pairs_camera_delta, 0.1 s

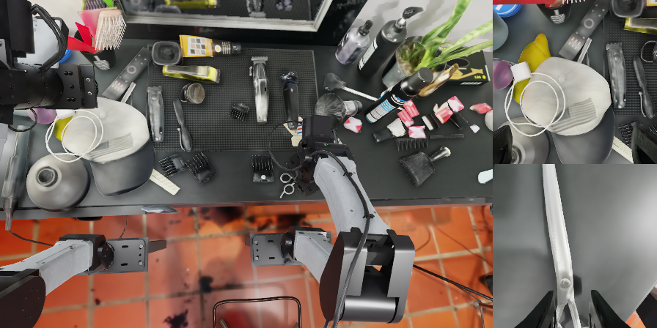R 145 34 825, 1 19 98, 52 84 -16, 25. L -310 -135 545, -13 -23 97, 99 -2 13, 82. Camera 814, 11 -22 -97

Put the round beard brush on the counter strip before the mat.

R: position x=+23 y=-33 z=-62 rotation rx=+4.2 ry=+0.7 rz=+0.2 grip=+1 | L: position x=+35 y=-21 z=+40 rotation rx=-1.6 ry=-1.7 rz=-10.6 grip=-1
